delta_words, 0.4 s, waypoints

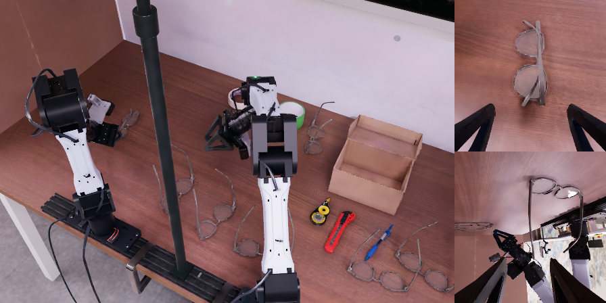R -53 880 887, -80 60 -7, 1 -11 -99, 45. L -373 973 1026, 27 71 65, 93 -2 -36, 76. Camera 1021, 0 72 70, 100 0 0

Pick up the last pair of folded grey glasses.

R near 1 tipaway 0 L right 15 down 39 away 40 ccw 1
